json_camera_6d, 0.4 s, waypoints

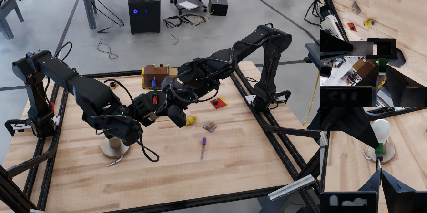R -2 23 734, -76 50 41, 3 -60 80, 2. L -68 30 731, 47 0 88, -77 50 41, 9. Camera 726, 0 -73 -69
{"right": {"position": [-0.002, 0.023, 0.734], "rotation": [-0.646, -0.621, -0.444, 0.035, -0.605, 0.796], "gripper": 0.002}, "left": {"position": [-0.068, 0.030, 0.731], "rotation": [0.437, 0.868, -0.234, -0.766, 0.496, 0.409], "gripper": 0.009}}

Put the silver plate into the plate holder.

{"right": {"position": [-0.010, 0.027, 0.738], "rotation": [-0.646, -0.622, -0.443, 0.035, -0.604, 0.797], "gripper": 0.000}, "left": {"position": [-0.068, 0.030, 0.731], "rotation": [0.438, 0.868, -0.233, -0.766, 0.496, 0.409], "gripper": 0.000}}
